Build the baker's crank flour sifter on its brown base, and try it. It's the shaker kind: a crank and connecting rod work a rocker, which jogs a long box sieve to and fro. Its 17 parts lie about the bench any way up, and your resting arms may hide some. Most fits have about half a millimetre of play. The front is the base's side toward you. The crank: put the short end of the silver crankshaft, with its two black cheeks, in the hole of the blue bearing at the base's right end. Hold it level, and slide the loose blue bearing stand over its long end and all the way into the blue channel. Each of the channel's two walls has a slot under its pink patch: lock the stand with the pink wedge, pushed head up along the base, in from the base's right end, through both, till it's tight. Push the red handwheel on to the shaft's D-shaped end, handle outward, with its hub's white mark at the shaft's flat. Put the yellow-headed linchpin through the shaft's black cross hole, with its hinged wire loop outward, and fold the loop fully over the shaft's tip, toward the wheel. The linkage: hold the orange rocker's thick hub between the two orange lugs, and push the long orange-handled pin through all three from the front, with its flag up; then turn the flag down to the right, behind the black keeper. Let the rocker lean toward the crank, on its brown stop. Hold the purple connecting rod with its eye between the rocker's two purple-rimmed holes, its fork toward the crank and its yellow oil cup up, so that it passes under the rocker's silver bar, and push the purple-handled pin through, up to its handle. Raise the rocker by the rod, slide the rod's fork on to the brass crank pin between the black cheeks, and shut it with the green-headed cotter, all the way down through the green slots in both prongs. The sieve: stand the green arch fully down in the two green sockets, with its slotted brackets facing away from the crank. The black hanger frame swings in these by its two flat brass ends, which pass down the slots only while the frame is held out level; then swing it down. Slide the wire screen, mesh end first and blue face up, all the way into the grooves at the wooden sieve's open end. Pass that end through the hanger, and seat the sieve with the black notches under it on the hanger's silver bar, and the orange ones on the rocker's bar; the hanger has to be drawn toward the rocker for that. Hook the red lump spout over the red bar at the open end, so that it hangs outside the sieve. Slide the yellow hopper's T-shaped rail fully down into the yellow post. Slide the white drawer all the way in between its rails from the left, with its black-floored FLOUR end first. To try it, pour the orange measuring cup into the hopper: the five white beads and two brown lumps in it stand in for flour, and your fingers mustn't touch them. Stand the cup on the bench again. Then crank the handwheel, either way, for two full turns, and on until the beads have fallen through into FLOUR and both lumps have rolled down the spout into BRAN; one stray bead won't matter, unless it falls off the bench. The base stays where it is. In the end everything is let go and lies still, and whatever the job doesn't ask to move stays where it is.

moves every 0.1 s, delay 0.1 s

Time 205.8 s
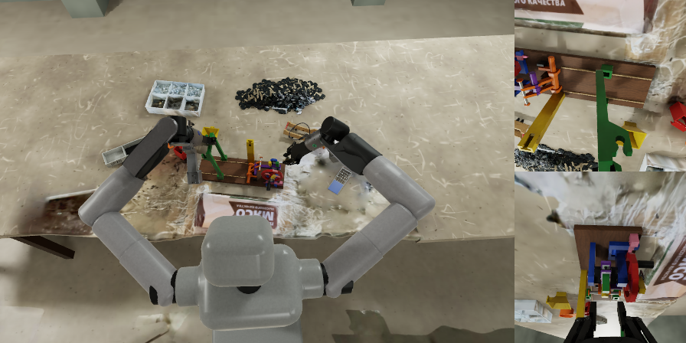C561 R524750402443582507490501401025e601686329 L456733409516588546401515506012e388698327

L513504505504504511490
L505504503502501504490
L505500500
L503498500
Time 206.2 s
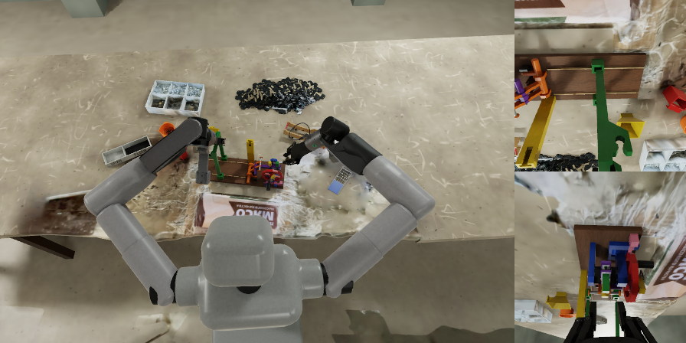C561 R524750402443582507490501401025e601686329 L460734410505587549401500511012e395691330

L502498500
L502498500
L503498500
L503498500
L502498500
L502498500
L503498500
L503498500
L502498500
L502498500
L503498500
L503498500
L503502499501501500490
L503505499
L503504498
L502501499e499493497
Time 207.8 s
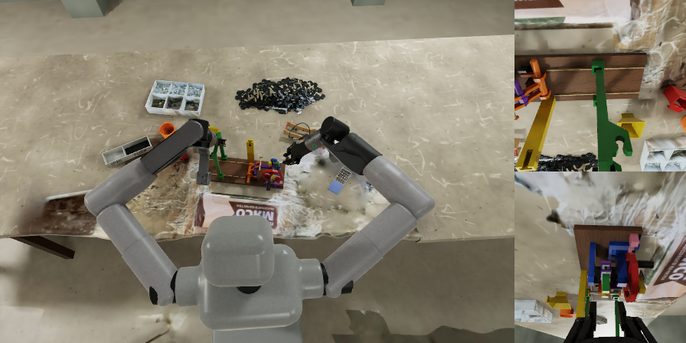C561 R524750402443582507490501401025e601686329 L460735410505587549401499512012e394691330

L502499500e499492497
L501497500
L503498500
L503498500
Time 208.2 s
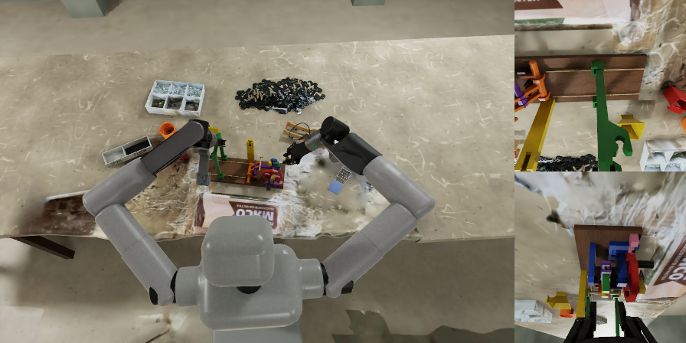C561 R524750402443582507490501401025e601686329 L460736410505587549401499512012e394690330

L503498500
L503498500
L503498500
L502498500
L501498500
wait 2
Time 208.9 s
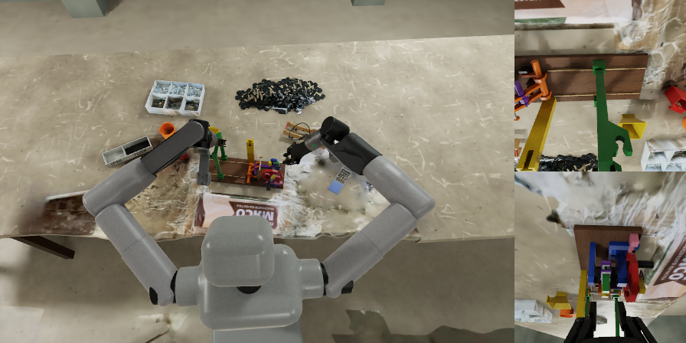C561 R524750402443582507490501401025e601686329 L460736410506587549401500512012e394689330

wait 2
L500501500
hold
L500503500
L500504500e500485493
L499505500e500481492
L496504500
L498505499
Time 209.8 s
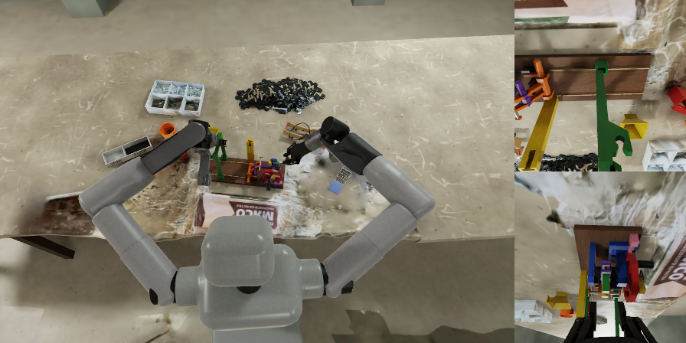C561 R524750402443582507490501401025e601686329 L461736410507587550401501512012e395685328

L499507499
L498508499e501487495
L498507499e502487495
L497507498
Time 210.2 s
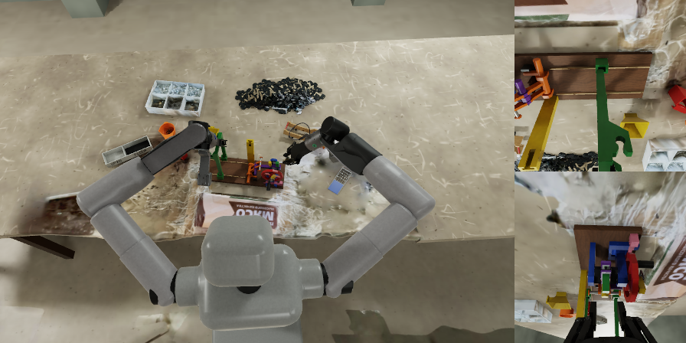C561 R524750402443582507490501401025e601686329 L461736411507586551401501512012e395683327

L498507498
L498507498
L498507498
L498507498
L498507498
L498507498
L498507498
L498507498
L498507498
L498507498
L498507498
L498502498
L498496498
L498496499
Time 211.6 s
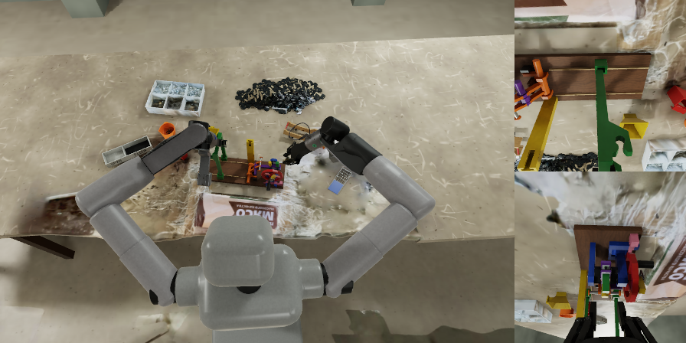C561 R524750402443582507490501401025e601686329 L461736410506587550401501512012e395681326

L499498500e501494497
Le501495497
hold
hold
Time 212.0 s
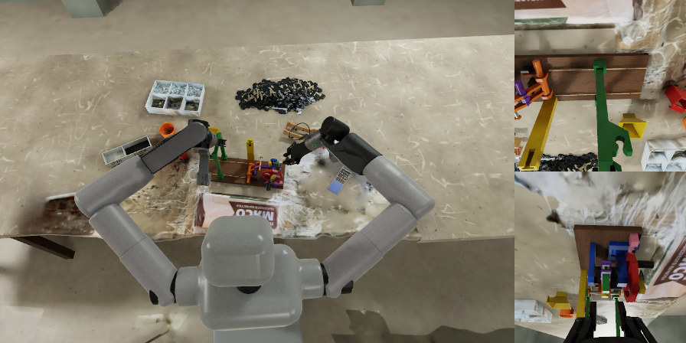C561 R524750402443582507490501401025e601686329 L460735410506587550401500512012e396679326

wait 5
L500501501
L500501501501500500490
L499503501
L499505500e501493496
L499504500e502491496
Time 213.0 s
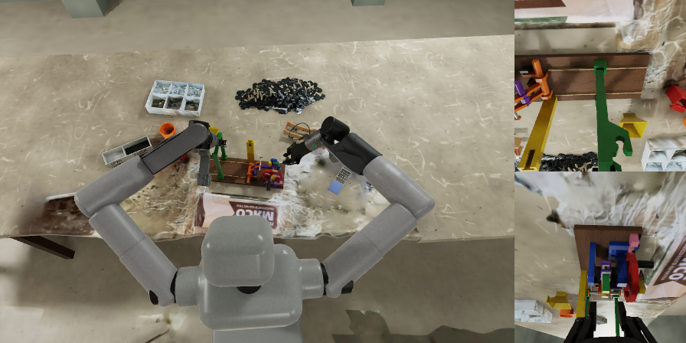C561 R524750402443582507490501401025e601686329 L461736410506586550401500512012e396679326

L498503500
L498505500
L498507500
L498507499
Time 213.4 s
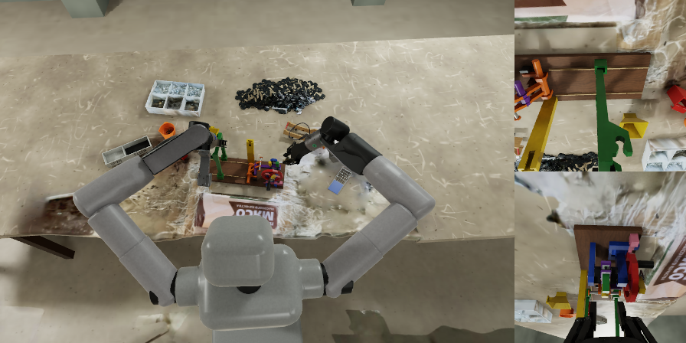C561 R524750402443582507490501401025e601686329 L461736410506586551401500512012e396677325

L498507499e501497499
L498507499e501497499
L498507498
L498507498
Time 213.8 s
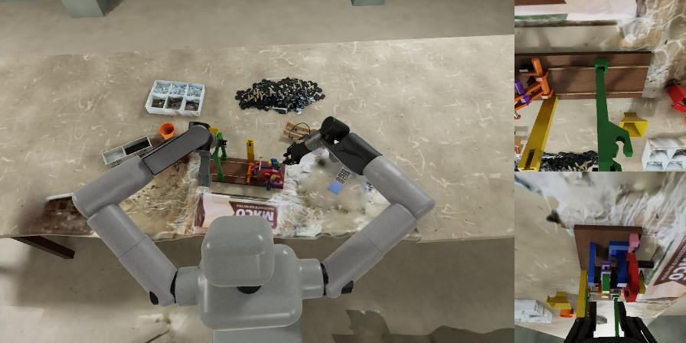C561 R524750402443582507490501401025e601686329 L461736411506586551401500512012e397676324

L498507498
L498507498
L498507498
L498507498
L498507498
L498507498
L498507498
L498507498
L498507498
L497501498
L497496498
L498496499
L499497501
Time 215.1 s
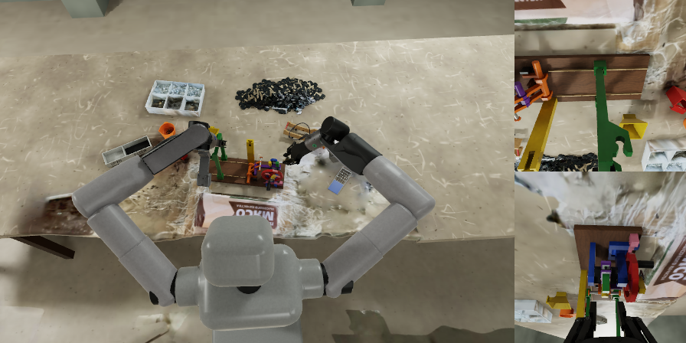C561 R524750402443582507490501401025e601686329 L461736410506586550401500512012e397676324

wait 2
L499500500
L499501501501500500490
L499503501
L500504500
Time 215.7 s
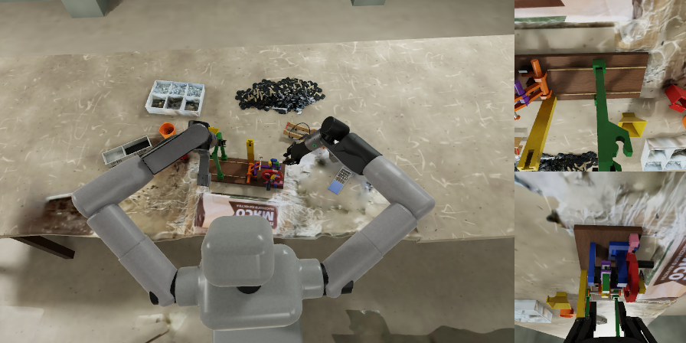C561 R524750402443582507490501401025e601686329 L460736410506586551401500512012e397676324

L500504499
L499504500
L499505500e501496498
L499506500e501496498
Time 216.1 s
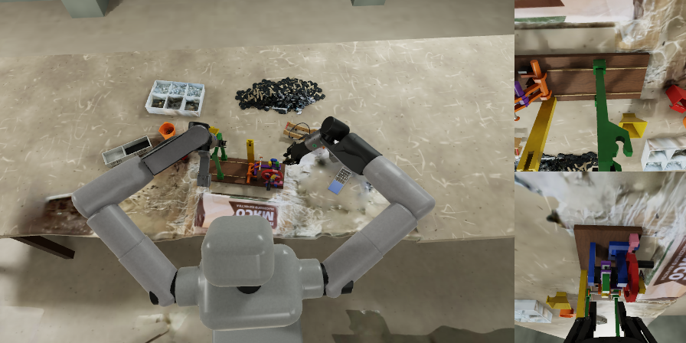C561 R524750402443582507490501401025e601686329 L460737410506586551401500512012e397676324

L500504500
L500502500
hold
hold
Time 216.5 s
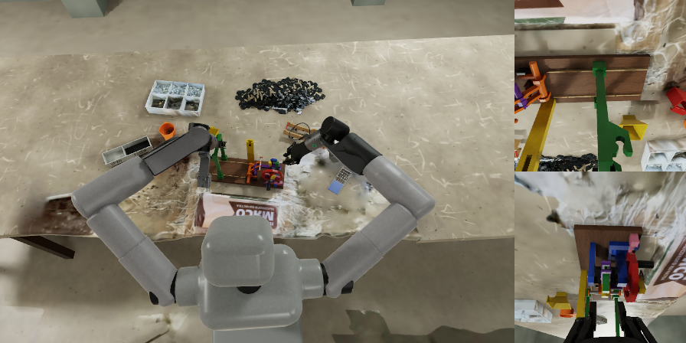C561 R524750402443582507490501401025e601686329 L460738410506586551401500512012e397675324

hold
L500503500
L500505500
L500506500
L500505500
L500505500
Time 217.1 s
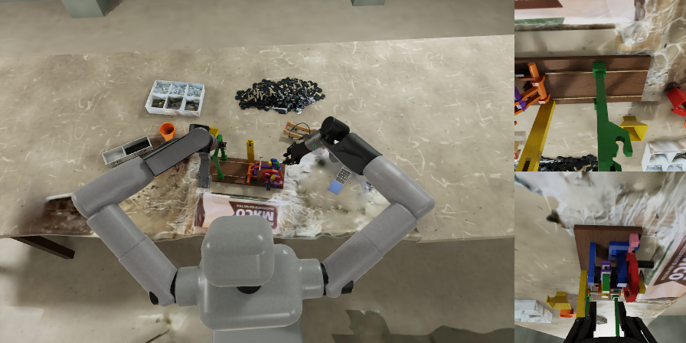C561 R524750402443582507490501401025e601686329 L460739410506586551401500512012e397675324

L500504500
L500504499
L500504499
L500505500
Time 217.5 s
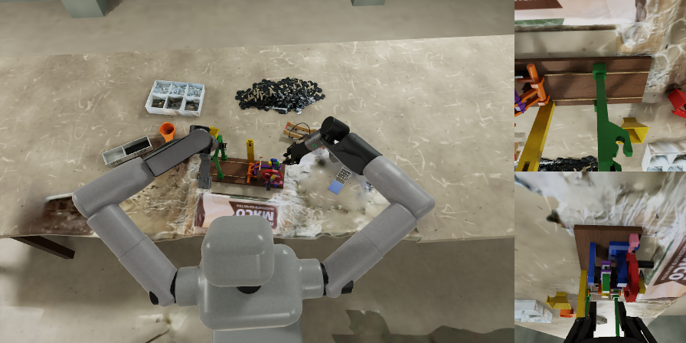C561 R524750402443582507490501401025e601686329 L460740410506586551401499512012e397676324

L500506500
L500506500
L500505499
L500504499
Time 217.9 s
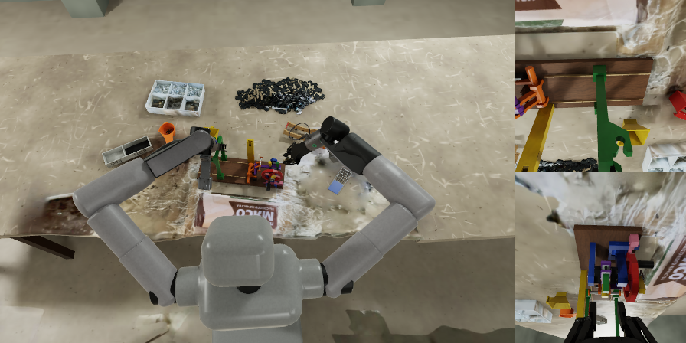C561 R524750402443582507490501401025e601686329 L460742410506586551401499512012e396677324

L500502500
hold
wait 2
L501500500500500500516
L501499500500500500516
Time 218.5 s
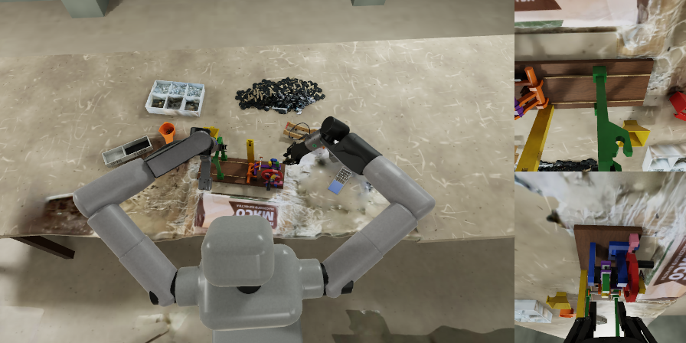C561 R524750402443582507490501401025e601686329 L460743410506586551401500512013e396677325

L501498499500500500514
L500498499
L500493497
L499490494
